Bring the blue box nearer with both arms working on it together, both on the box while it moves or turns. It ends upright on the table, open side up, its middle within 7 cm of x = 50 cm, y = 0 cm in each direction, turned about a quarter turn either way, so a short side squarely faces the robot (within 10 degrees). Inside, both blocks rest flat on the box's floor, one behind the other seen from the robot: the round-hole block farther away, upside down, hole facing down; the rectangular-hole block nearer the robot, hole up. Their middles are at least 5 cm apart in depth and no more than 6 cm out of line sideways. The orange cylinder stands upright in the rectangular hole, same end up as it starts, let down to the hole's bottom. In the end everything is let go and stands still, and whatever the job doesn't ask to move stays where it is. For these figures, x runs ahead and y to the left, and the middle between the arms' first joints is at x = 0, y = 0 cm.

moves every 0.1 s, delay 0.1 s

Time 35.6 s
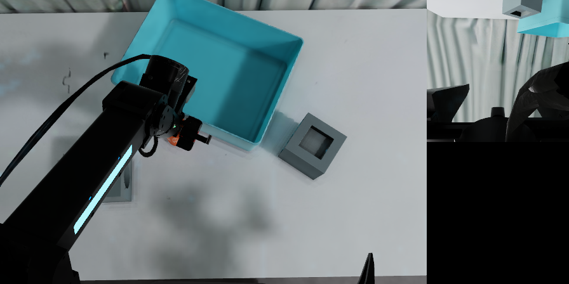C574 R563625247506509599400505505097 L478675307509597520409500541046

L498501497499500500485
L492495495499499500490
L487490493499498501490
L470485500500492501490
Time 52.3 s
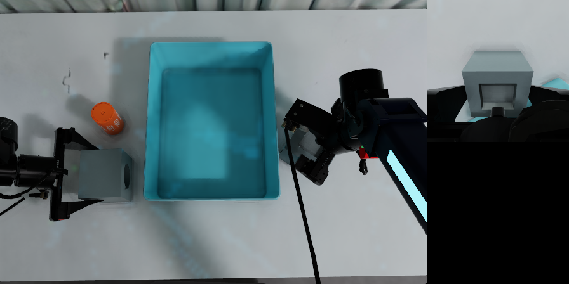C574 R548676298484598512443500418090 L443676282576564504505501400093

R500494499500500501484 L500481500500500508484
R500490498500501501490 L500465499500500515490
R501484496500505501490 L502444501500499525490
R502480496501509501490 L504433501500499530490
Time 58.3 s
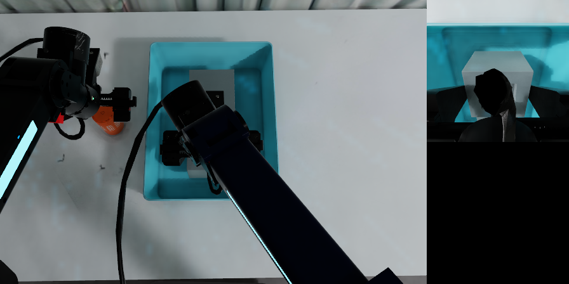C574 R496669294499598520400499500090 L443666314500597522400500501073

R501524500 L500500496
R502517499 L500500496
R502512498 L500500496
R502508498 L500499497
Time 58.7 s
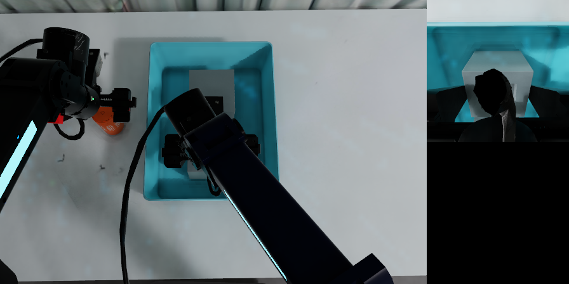C574 R496674294499598520400499500090 L443666313501598522400500502073

R502506498 L500499498
R502506498
R502506497
R502506497
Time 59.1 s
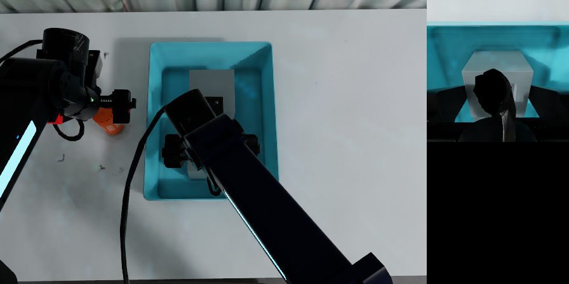C574 R496675294499598520400499500090 L443666313501598521400500502073

R502504498
R501503498
R501502499
R501502499
R501502499
R501502499
R501502499
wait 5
R500501499500499500514 L500503500
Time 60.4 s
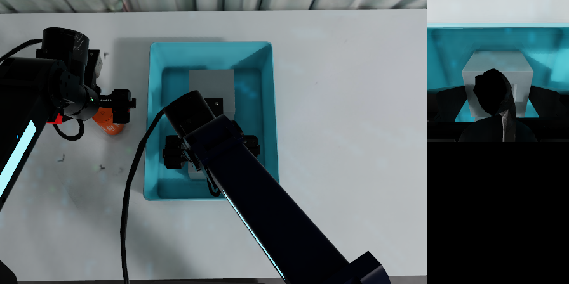C574 R497676294500598520400500500090 L443666313501598521400500502073

R500501499500499500507 L500507500
R500492499500500500506 L500516501
R499482501 L500524501
R502465501 L500526501
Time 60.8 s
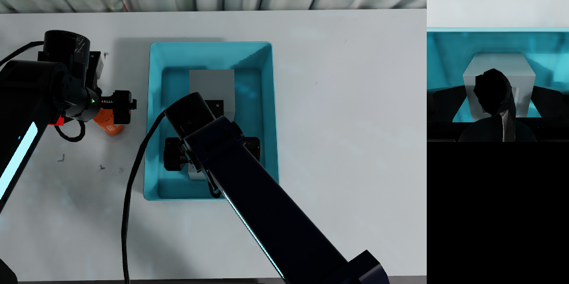C574 R497675293501598519400501499096 L443670313501598521400501502073

R504452500 L500524501
R521450497506500501500 L500515502501500500460
R537456494509500500500 L500509501501500500460
R555467494513501500500 L500505500500500500471
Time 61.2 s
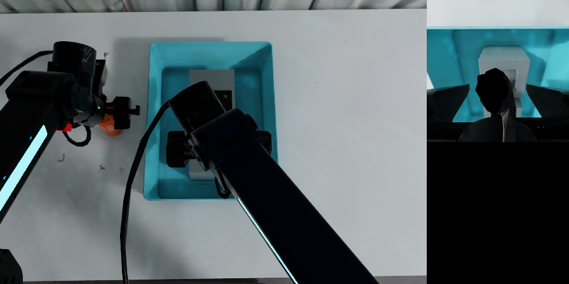C574 R505659291501597524400501500096 L443675313501598522400500502046

R563473495516500500500 L500504500500500500485
R566475495518500500500 L500503500500500500485
R565473496519499500500 L500502500500500500485
R565472496519499500500 L502490499
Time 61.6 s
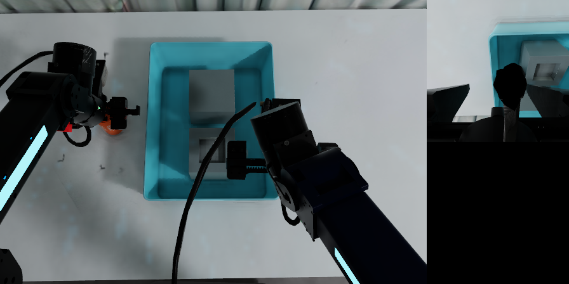C574 R531652287502591541400501503096 L443675313501598522400500502046

R565472496519498500500 L505477498
R559474496518498500500 L512454495
R554475496517497500500 L518438493
R536480499513497500500 L523432489
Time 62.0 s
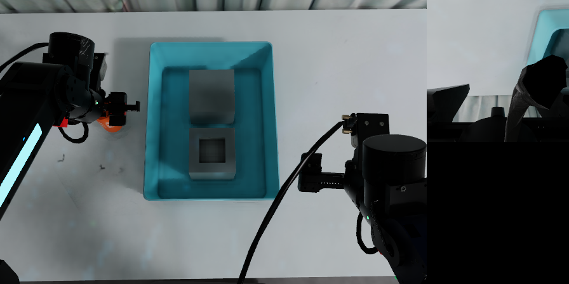C574 R557644284503582558400501505096 L446661312502597522400501503046

R521484501509497500500 L523435486
R505489503506496501500 L532456481497499501490
R500492503504497501500 L540474477497498501490
R496493503503497501500 L553498473
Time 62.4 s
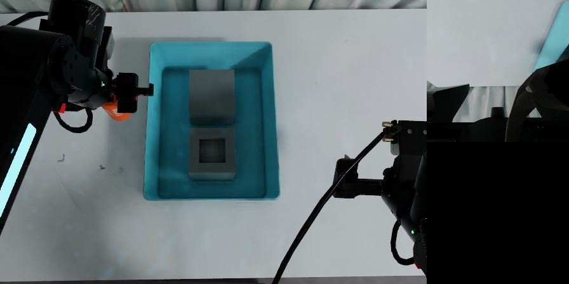C574 R563642284503578562400501504096 L459642308502598522400501504046

R497493503503498501500 L561509473
R497493503503499501500 L564513475
R497493503503499501500 L565512476
R498495503 L554513481502497500490
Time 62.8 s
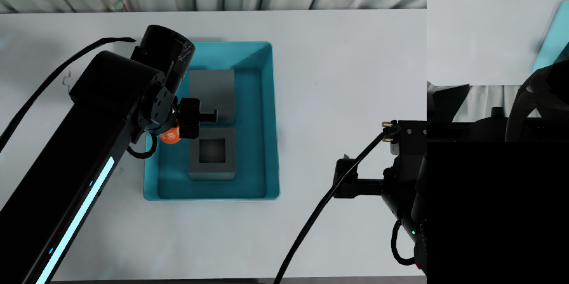C574 R563641284503577563400501503096 L484646298502598520400501505046

R498497502 L545516484
R499498501 L525513493501497501490
L510511499501497501490
L500505503502497501490
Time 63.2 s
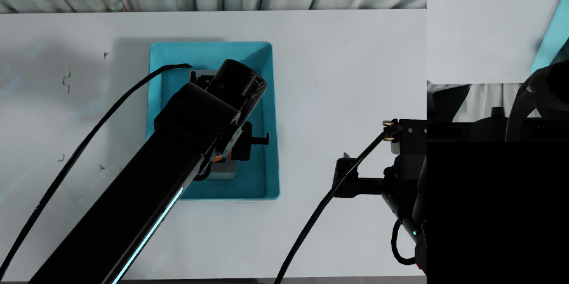C574 R562641285502577564400500503096 L498651293502598520400501505046

L499502503
L498500503
L499499502
L499499502
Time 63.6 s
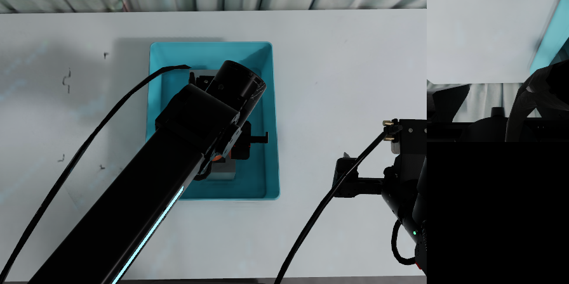C574 R562641285502577564400500503096 L497652293502598520400501503046

L499499502
hold
hold
hold
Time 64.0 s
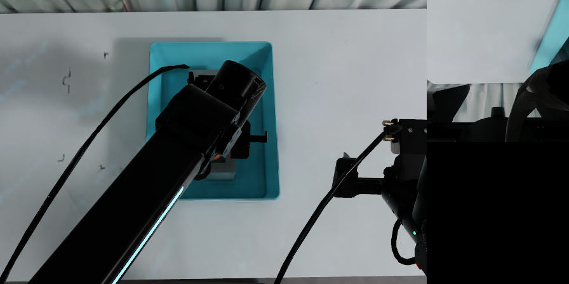C574 R562641285502577564400500503096 L497652294501598521400500502046

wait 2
L500503500
L500506500
L500506499
L500506499
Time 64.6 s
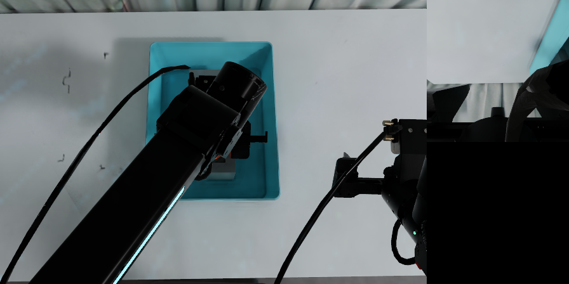C574 R562641285502577564400500503096 L497653294501598522400500502046

L500507500
L500507500
L500507500
L500509500
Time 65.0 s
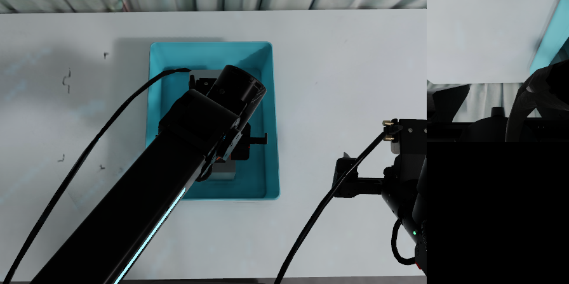C574 R562641285502577564400500503096 L497655294501598522400501502046

L500508500
L500509499
L499510499
L500509500
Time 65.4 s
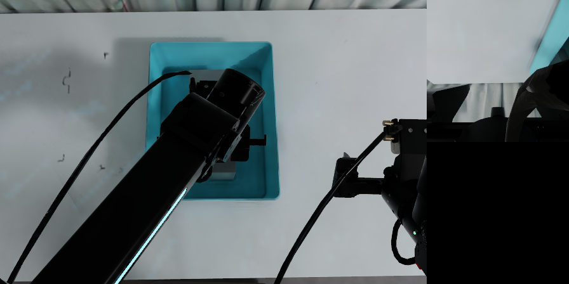C574 R562641285502577564400500503096 L497658294501598522400500502046

L500507500
L500507500
L500500500
hold
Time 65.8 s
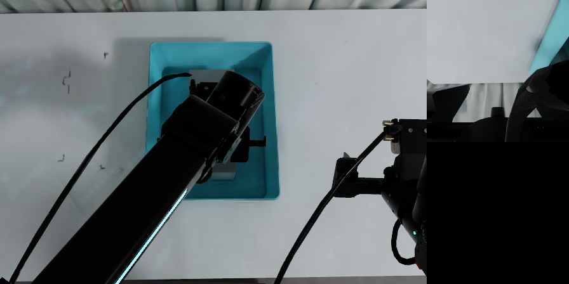C574 R562641285502577564400500503096 L497658294501597522400500502046

hold
L499502499
L499502499
L499501499500500500530
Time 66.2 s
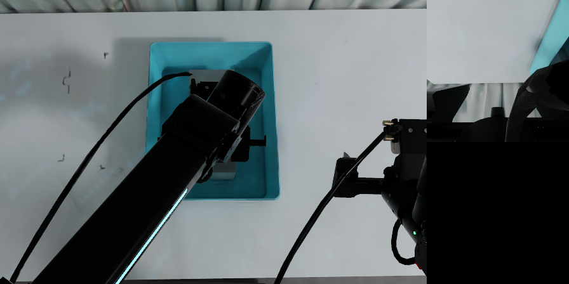C574 R562640285502577564400500503096 L497658294501597522400500502046

L499501499500500500530
L499495499500500500522
L500489500
L498474500
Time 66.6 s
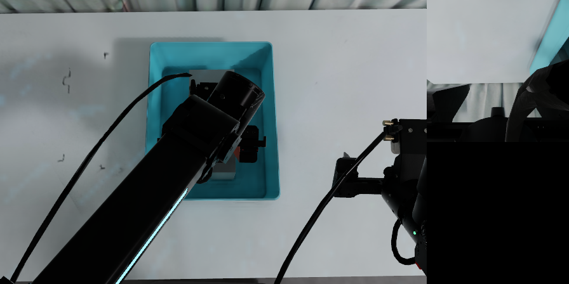C574 R562640285502577564400500503096 L497657294501597522400500502075

L496462498
L480460495504500500500
L464466492506500500500
L446478494511500500500
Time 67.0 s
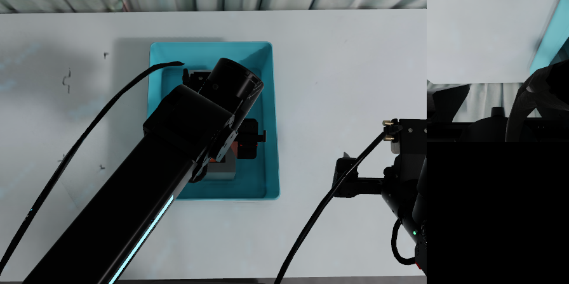C574 R562640285502577564400500503096 L492643291502597526400501502075

L434486496515500500500
L432490497517501500500
L436490498518502500500
L454492500515503500500
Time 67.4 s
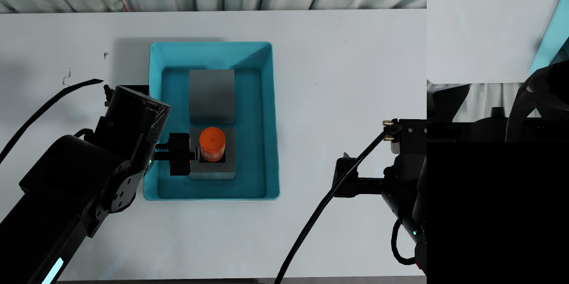C574 R562640285502577564400500503096 L465640287500591542400500500075

L469493501511503500500
L488495502506503499500
L497497502503502499500
L503499501
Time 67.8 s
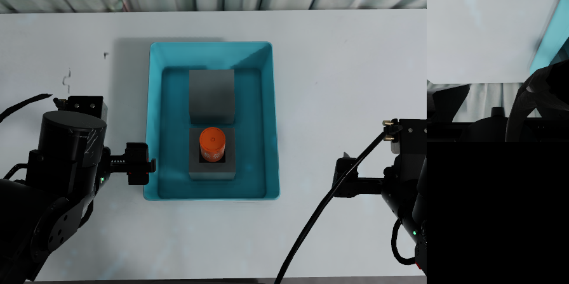C574 R562640285502577564400500503096 L457638287500587550400499501075

L502499500
L502498500
L502498501
L502499501
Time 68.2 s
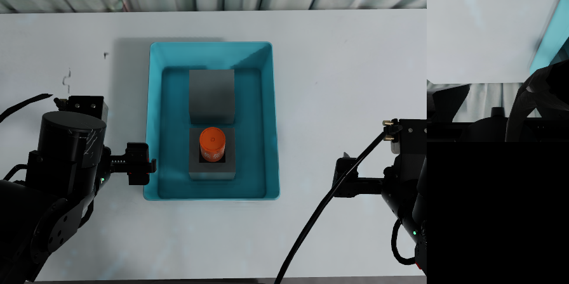C574 R562640285502577564400500503096 L457638287501586550400500502075

hold
hold
hold
hold
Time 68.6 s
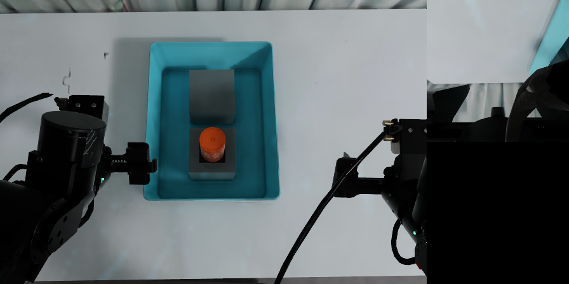C574 R562640285502577564400500503096 L457638287501586550400500502075

hold
hold
hold
hold
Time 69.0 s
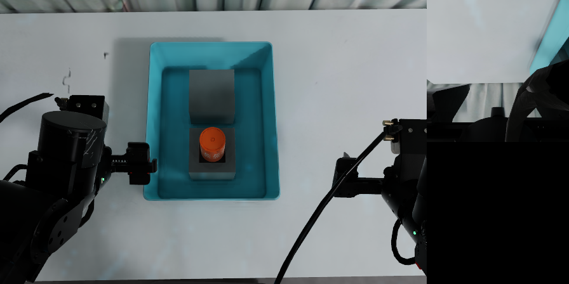C574 R562640285502577564400500503096 L457638287501586551400500502075

hold
hold
hold
hold
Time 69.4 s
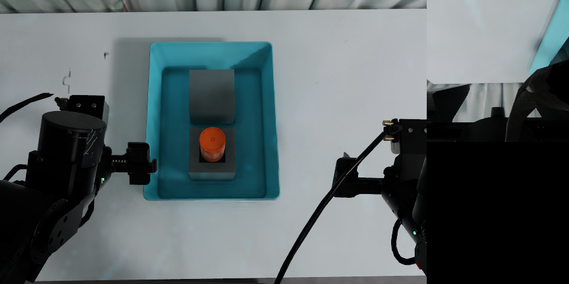C574 R562640285502577564400500503096 L457638287501586551400500502075

hold
hold
hold
hold
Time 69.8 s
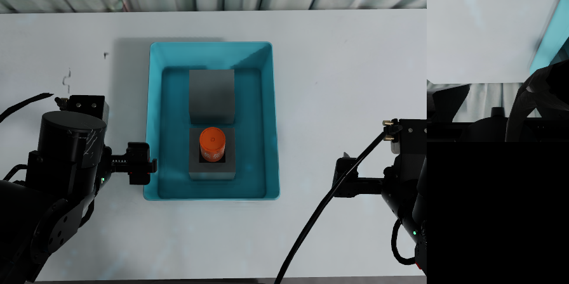C574 R562640285502577564400500503096 L457638287501586551400500502075

done
